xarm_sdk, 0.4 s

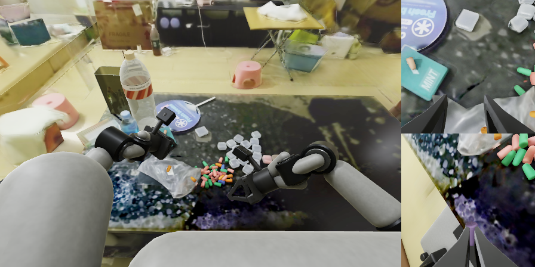R 325 -30 92, -1 69 -72, 61 -57 -56, 5. L 508 164 105, 59 -40 -70, -61 -79 -6, 38. Base. Camera 64 59 611, 70 0 -72, 0 -100 0
right.set_servo_cartesian([324.9, -30.3, 92.4, -142.3, -24.4, 29.1])
right.set_gripper_position(43)
left.set_servo_cartesian([507.6, 164.1, 105.5, -174.9, -45.0, -41.2])
left.set_gripper_position(356)
base.move(0.0, 0.0, 0.0)

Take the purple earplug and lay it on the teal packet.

right.set_servo_cartesian([331.3, -16.8, 100.2, -125.6, -23.0, 19.9])
right.set_gripper_position(48)
left.set_servo_cartesian([457.3, 150.8, 110.3, -171.9, -57.5, -53.3])
left.set_gripper_position(362)
base.move(-0.1, 0.0, 0.0)
